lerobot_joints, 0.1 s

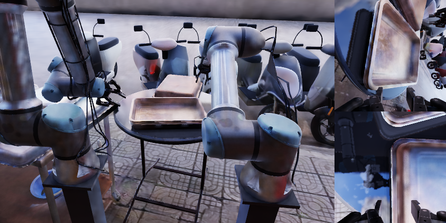R joints 90 -27 41 -103 -79 9, 853 -128 98, -2 19 -98, 15 97 18, 53. L joints 92 -79 149 -181 -139 151, 373 256 183, 26 -75 -61, 24 -56 79, 44. Camera -578 -60 661, 87 9 -48, 11 -99 0
{"right_j1.pos": 90.1, "right_j2.pos": -27.3, "right_j3.pos": 41.0, "right_j4.pos": -102.8, "right_j5.pos": -79.5, "right_j6.pos": 8.6, "right_grip.pos": 60, "left_j1.pos": 92.1, "left_j2.pos": -78.8, "left_j3.pos": 149.1, "left_j4.pos": -181.3, "left_j5.pos": -139.3, "left_j6.pos": 151.0, "left_grip.pos": 50}

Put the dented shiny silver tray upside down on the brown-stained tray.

{"right_j1.pos": 90.3, "right_j2.pos": -28.2, "right_j3.pos": 42.0, "right_j4.pos": -102.9, "right_j5.pos": -79.7, "right_j6.pos": 8.6, "right_grip.pos": 60, "left_j1.pos": 92.1, "left_j2.pos": -78.8, "left_j3.pos": 149.1, "left_j4.pos": -181.3, "left_j5.pos": -139.3, "left_j6.pos": 151.0, "left_grip.pos": 50}
